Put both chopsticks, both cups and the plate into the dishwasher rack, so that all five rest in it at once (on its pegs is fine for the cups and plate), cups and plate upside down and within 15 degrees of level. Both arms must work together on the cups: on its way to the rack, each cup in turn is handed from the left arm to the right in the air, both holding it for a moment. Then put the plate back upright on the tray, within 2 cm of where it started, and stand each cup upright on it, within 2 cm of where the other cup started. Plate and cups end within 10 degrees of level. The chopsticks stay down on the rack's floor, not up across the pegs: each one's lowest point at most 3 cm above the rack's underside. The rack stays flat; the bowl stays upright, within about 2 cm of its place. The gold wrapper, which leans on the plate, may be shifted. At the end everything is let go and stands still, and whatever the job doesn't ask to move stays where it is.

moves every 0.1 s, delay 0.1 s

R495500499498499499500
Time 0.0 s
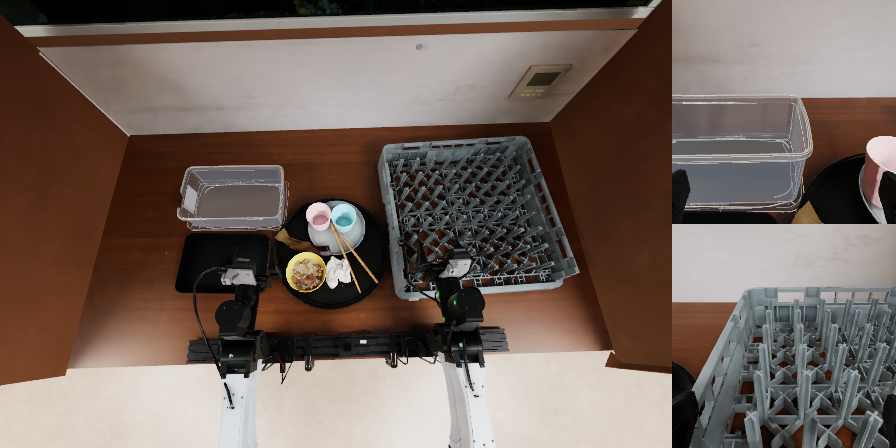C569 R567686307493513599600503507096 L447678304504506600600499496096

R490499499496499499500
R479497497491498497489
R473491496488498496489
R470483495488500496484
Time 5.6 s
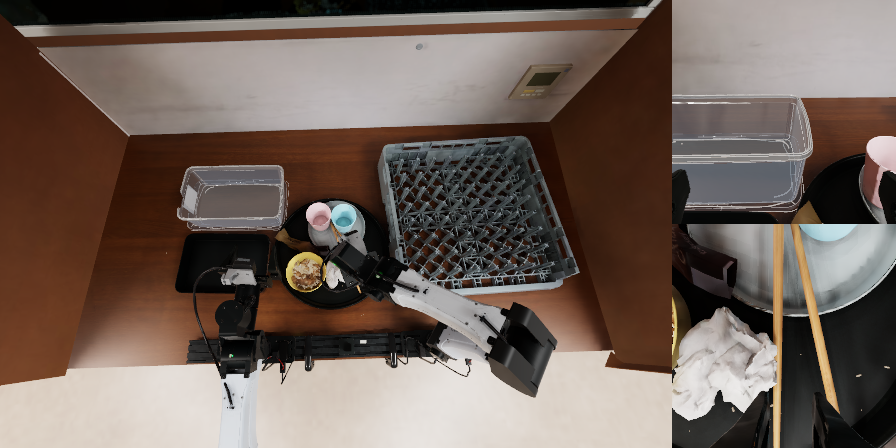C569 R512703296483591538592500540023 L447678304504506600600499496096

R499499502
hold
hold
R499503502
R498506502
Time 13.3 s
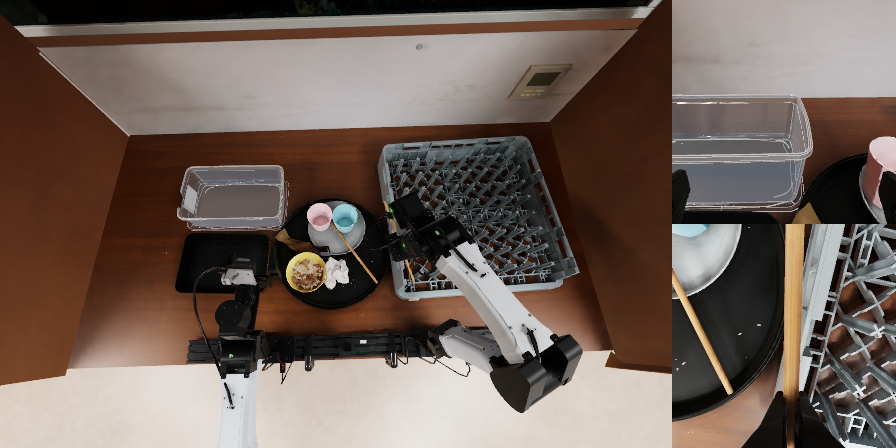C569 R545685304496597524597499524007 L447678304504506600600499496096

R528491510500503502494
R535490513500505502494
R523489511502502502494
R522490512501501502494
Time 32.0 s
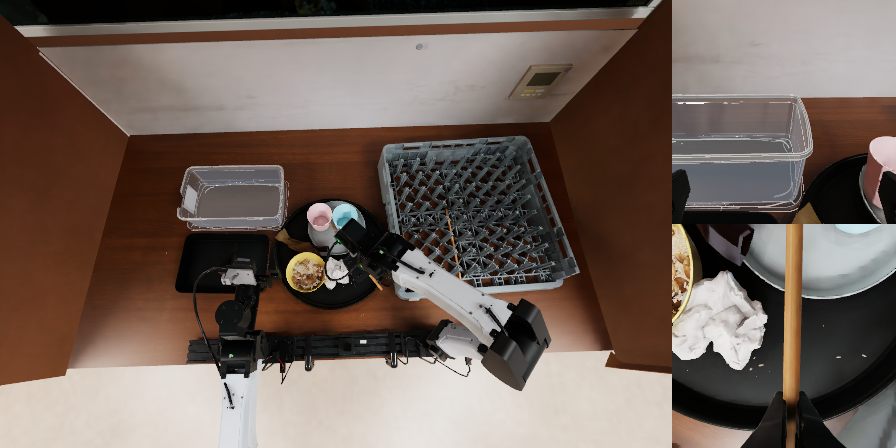C569 R517693295487597518581500559007 L447678304504506600600499496096

R519473510503508504494 L501500501499501501500
R530480512502510502494 L503499502498502501500
R532484511501510502494 L503499503497502502500
R532486512502510502494 L506496504496504503500
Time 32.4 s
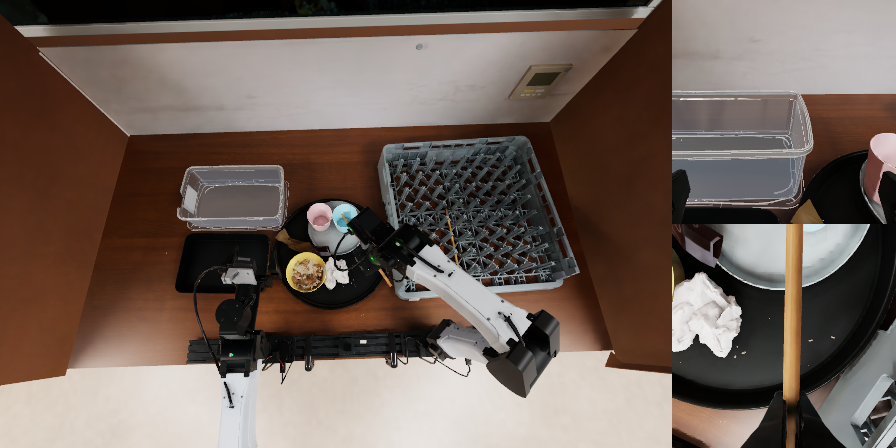C569 R525687298489597521587500550007 L447681304504510599600499496096

R535489511501509502494 L508491505496506505500
R538491512500510502494 L510485506497508505500
R525494506500506502494 L509483504499507504500
R525495505500505502494 L510483505498508505500
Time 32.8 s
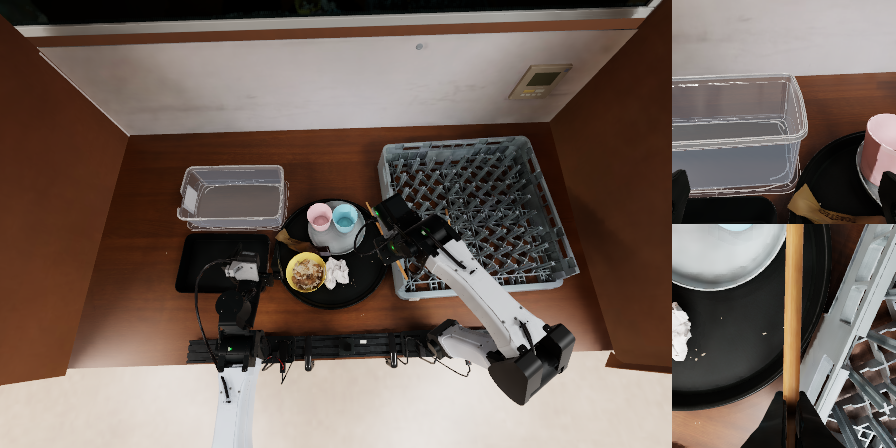C569 R538685303492597523593498537007 L450682306509518598600501491096

R530495506500506502494 L511483507496509506500
R538495509500509502494 L513485509494511507500
R525496505500505502494 L510487507496509506500
R524496504500505502494 L510487507496509506500
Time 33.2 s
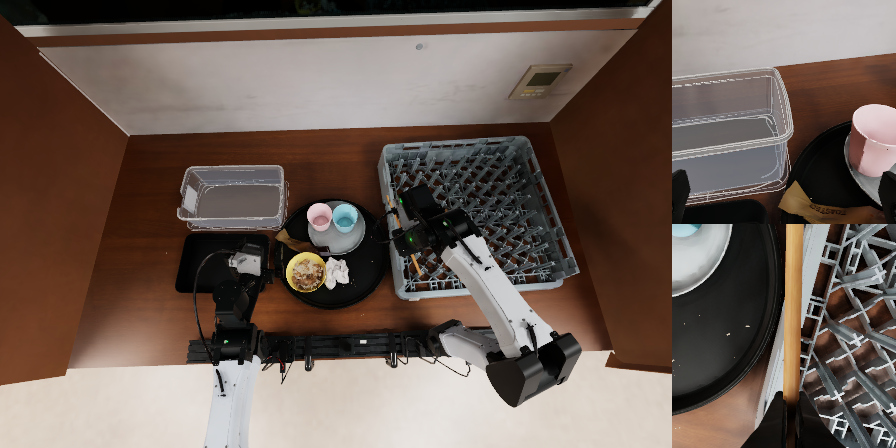C569 R549684307495597522596499527007 L453681308516527595598505482096

R528495506500506502494 L511487508495510507500
R536494509500508502494 L513485510494511507500
R524494507501505502494 L510485507497508506500
R523496506501503502494 L511485507497509506500
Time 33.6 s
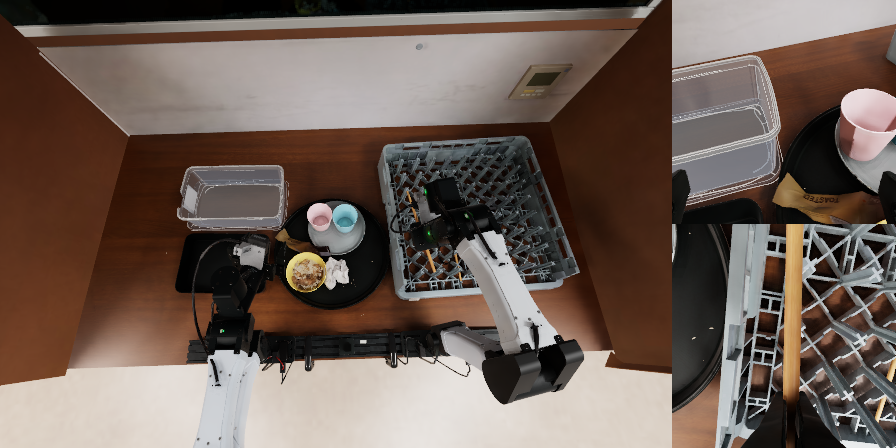C569 R560683309497597522598499517007 L455680310520537591596509475096

R528498506499503502494 L513486508496510506500
R537498508499505501494 L515485511494512507500
R523499506 L512486508497510505500
R523500504499500502494 L512485508498510505500
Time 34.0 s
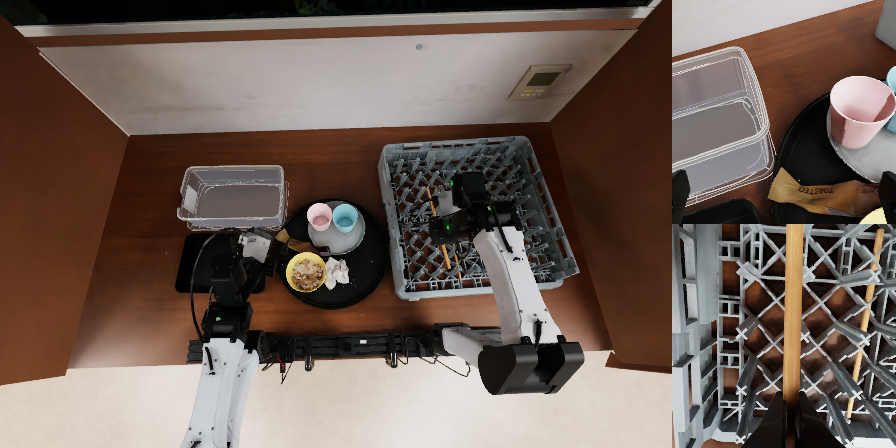C569 R571683311500598521599498510007 L457680312525546585593511466096

R528500503499500502494 L514485508496511506500
R537500504498501502494 L516485511495512507500
R523500503 L512485510498509505500
R523501503499497502494 L512485509498510505500
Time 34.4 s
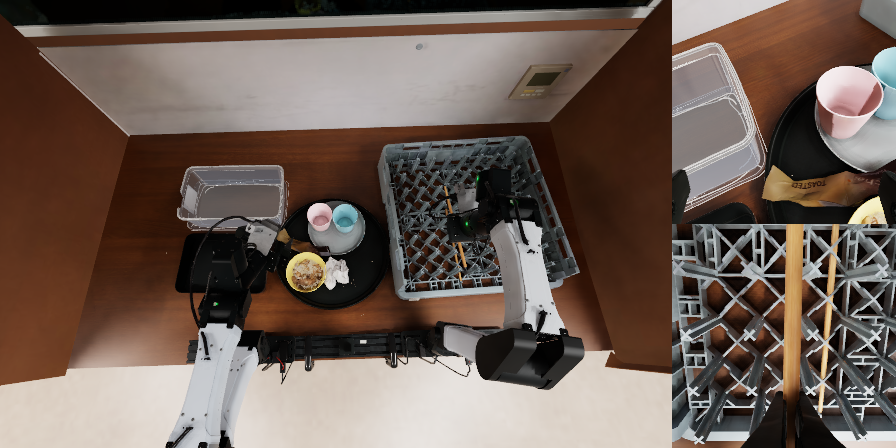C569 R582683312500598518600499506007 L460680314529555578589513457096

R528501503499498502494 L513486509496511505500
R536502503 L515484512495512506500
R537506504499499502494 L517484513494514507500
R536510504 L518484514493515508500
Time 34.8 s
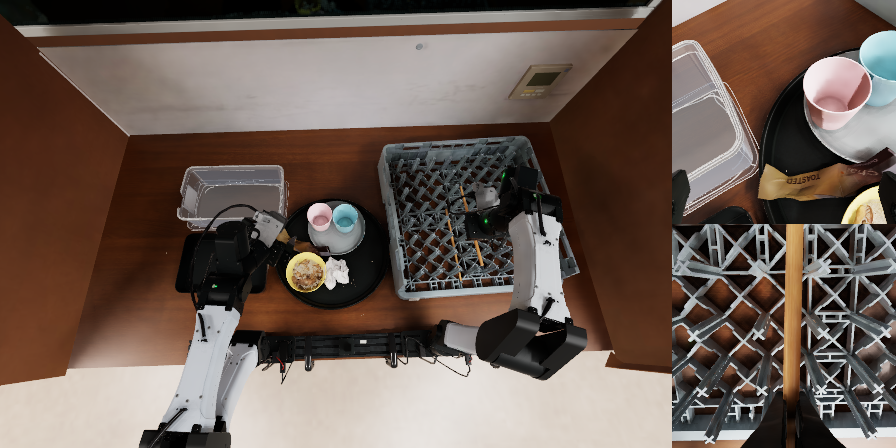C569 R594684312500599516600499504007 L463680316532566567584512448096

R526509504500497502494 L515484513496512506500
R519513504501497501494 L516483514495513506500
R515515506502497501494 L518485514492515507500
R511516504502498502494 L520485518491517508500
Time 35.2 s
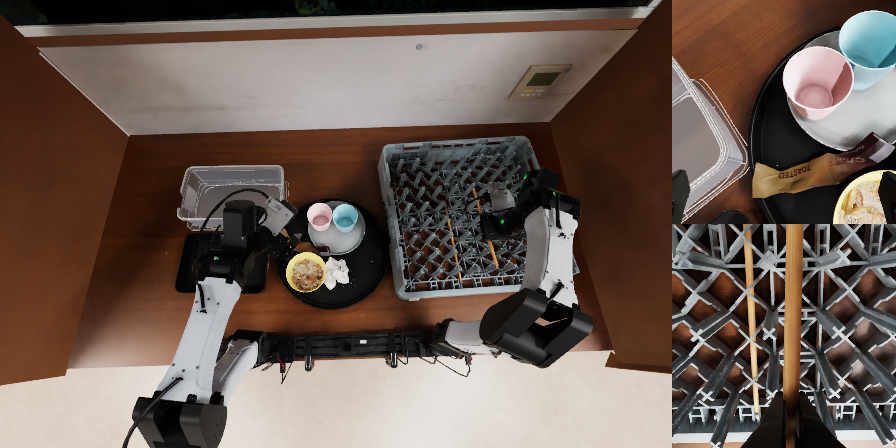C569 R603688313501599515600498504007 L468679319534577553576510436096

R505517500500498503494 L520485519491517509500
R498514498499498503494 L520485519491517509500
R495512497499498503494 L520486520491517509500
R495510497499499503494 L518488521491516509500
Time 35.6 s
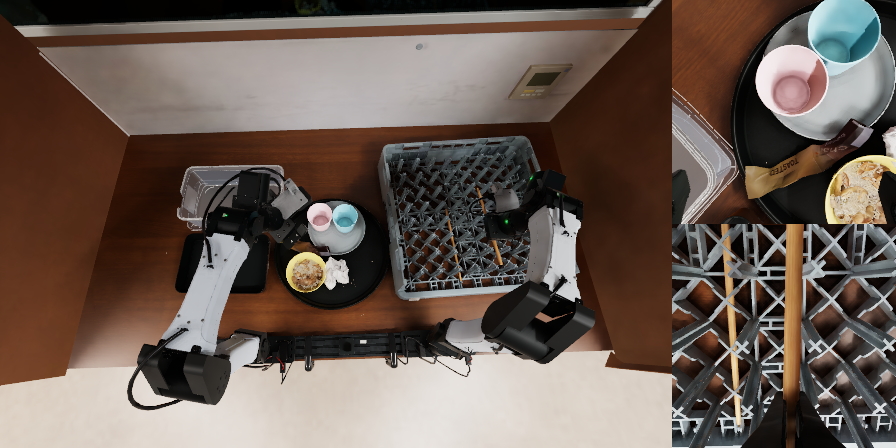C569 R606690314501599516600498505007 L474676322534588532563504422096

R495509497499499503494 L517490521491516509500
R495509497499500503494 L517498521494514508500
R495509497499500503494 L517504521496512506500
R494509497499500503494 L516513518498508504500
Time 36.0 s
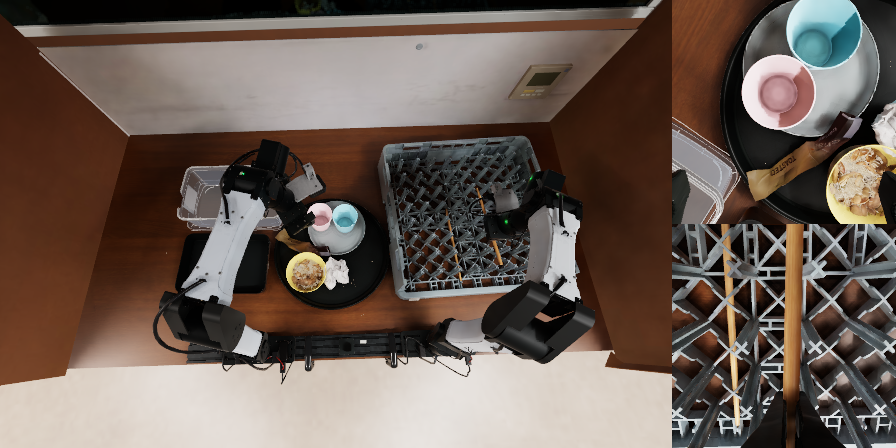C569 R606690314501599516600498506007 L479676328530594516551498414096

R495509496499500503494 L513517517500505503500
R495509496499500503494 L511516514501503502500
R495509497499500503494 L510514512
R495509497499500503494 L508513509
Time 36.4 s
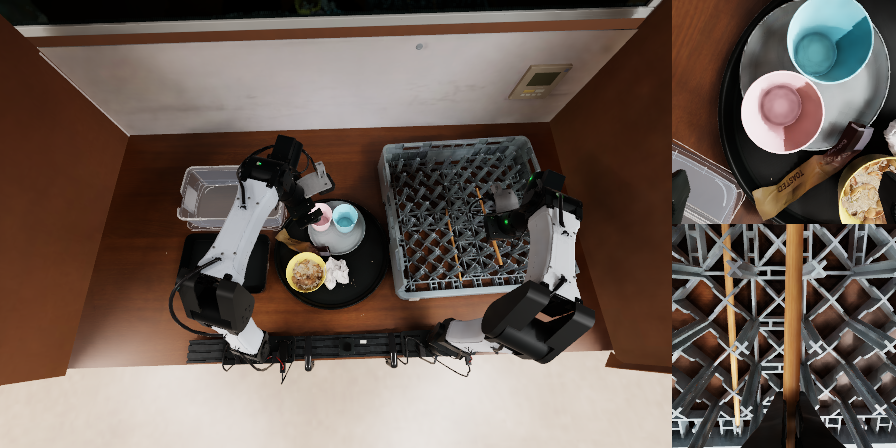C569 R606690314501599516600498506007 L482682332528595514548499412096

R495508497499500503494 L507513507
R495508497499500503494 L506513505
R495508497499500503494 L505514503
R495508497499500503494 L505514501
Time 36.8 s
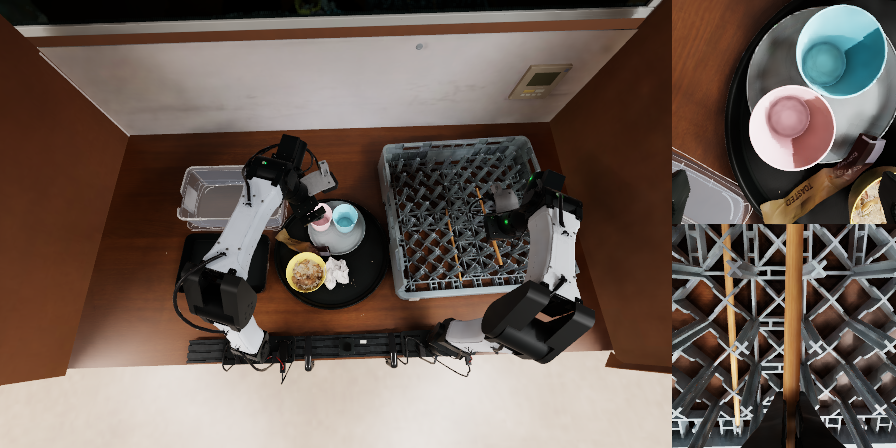C569 R606690314501599516600498506007 L484683334528595516547501412096

R495508497499500503494 L504515501
R495507497500500503494 L504516500497500500500
R497505499 L504516500497500500500
R498502499 L504514499497500501500
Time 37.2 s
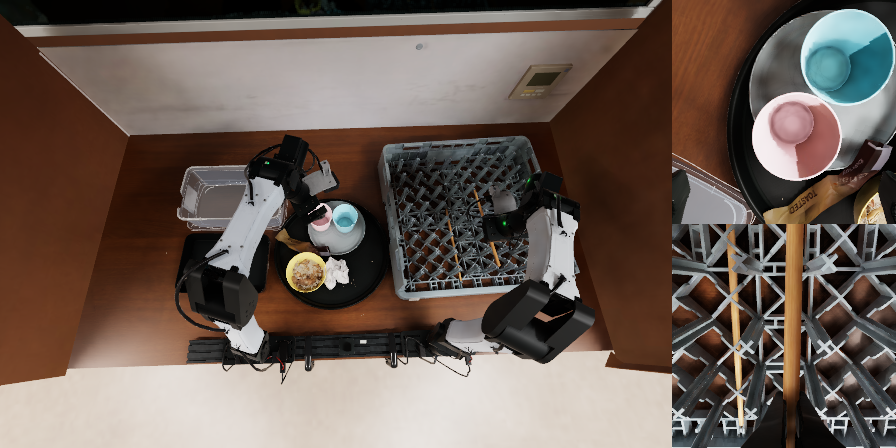C569 R605692313499599515600500506007 L484685335528594517547501412096

L503512498497500501500
L503510498497500500500
L502510498497500500500
L502510498497500500500
L502510498497500500500
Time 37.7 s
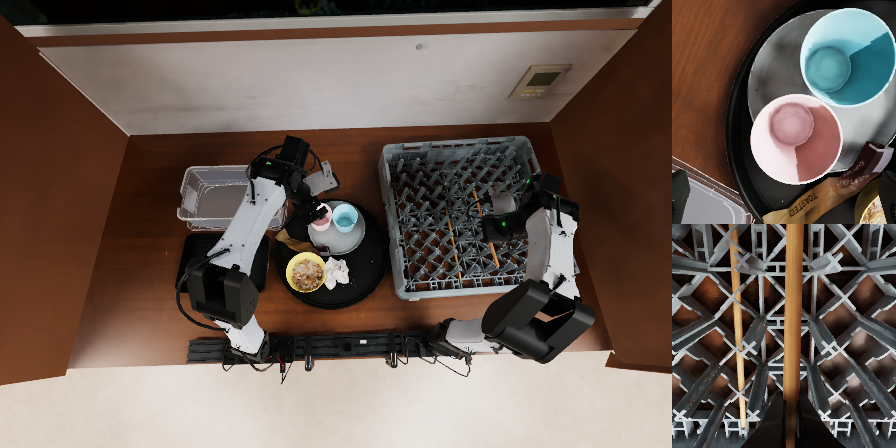C569 R605693313498599515600501506007 L485686335528594516547501411096

L502510498497500500500
L502510498497500500500
L502508498
L502504498
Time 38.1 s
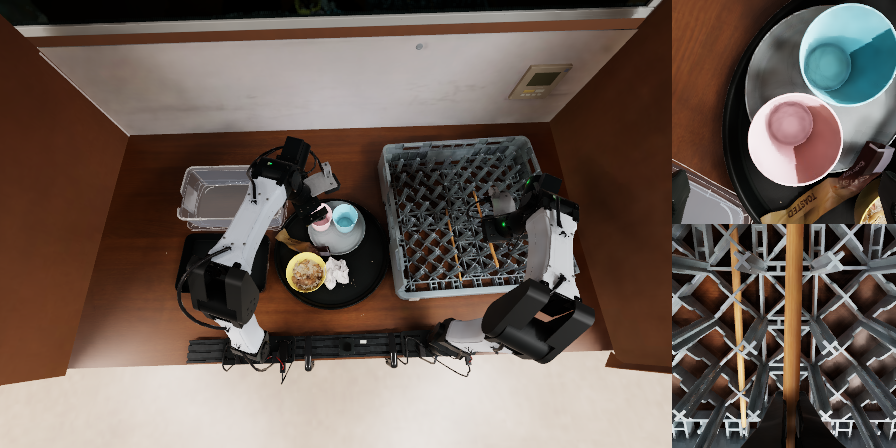C569 R605693313498599515600501506007 L485688335528595514547500411096

L502501499
L502500499
L502500499
L502500499
L502500499
L502500499
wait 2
